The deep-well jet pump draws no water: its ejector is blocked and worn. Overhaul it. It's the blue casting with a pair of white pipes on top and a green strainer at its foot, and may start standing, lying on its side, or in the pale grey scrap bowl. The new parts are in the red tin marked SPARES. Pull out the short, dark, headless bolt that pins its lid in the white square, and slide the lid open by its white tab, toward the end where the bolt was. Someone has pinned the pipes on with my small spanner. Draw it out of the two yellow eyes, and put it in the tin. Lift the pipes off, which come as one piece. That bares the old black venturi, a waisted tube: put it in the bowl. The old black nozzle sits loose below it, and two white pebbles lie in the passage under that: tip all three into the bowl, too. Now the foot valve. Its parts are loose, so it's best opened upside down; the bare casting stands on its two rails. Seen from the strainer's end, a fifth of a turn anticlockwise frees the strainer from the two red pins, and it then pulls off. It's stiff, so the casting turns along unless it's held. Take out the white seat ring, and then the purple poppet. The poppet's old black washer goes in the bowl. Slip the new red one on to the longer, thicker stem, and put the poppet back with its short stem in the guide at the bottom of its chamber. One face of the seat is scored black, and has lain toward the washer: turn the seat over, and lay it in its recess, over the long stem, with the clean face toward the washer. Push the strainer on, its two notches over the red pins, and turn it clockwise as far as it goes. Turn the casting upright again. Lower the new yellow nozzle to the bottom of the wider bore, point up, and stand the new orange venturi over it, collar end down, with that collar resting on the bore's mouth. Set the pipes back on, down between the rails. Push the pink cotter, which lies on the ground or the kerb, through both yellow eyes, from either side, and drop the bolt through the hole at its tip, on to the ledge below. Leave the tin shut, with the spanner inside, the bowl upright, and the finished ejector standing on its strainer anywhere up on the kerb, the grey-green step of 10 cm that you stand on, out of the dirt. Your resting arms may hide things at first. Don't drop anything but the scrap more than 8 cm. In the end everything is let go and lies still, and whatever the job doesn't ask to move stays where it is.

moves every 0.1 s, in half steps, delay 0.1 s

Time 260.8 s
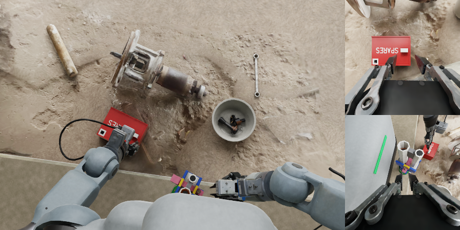C579 R535803251445583497495500600017e650705214 L470856299519590538590499456049e410746203

R498496498
hold
hold
L514472516500510496540
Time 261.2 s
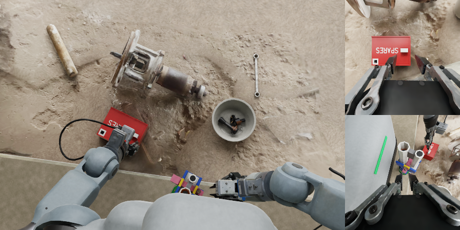C579 R535803251445583497495500600017e650705214 L470856299519590538590499456049e409746204

L528446533501520492540
L544410563505528489530
L555396568504534487511e443464594
L558386580504536487500e443458612
